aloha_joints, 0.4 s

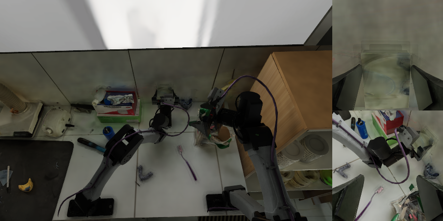R joints 5 63 71 -35 -51 -22, 276 -161 337, 49 83 -28, 86 -50 2, 87. L joints -44 145 90 80 -41 19, 523 -38 158, 95 -1 31, 0 -100 -3, 80. Camera -91 -28 991, 51 -1 -86, -4 -100 0
[-0.777, 2.536, 1.575, 1.389, -0.723, 0.333, 0.92, 0.090, 1.096, 1.239, -0.609, -0.894, -0.392, 1.00]

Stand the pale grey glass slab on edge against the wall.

[-0.767, 2.627, 1.601, 1.371, -0.687, 0.316, 0.44, 0.090, 1.096, 1.239, -0.609, -0.894, -0.392, 1.00]
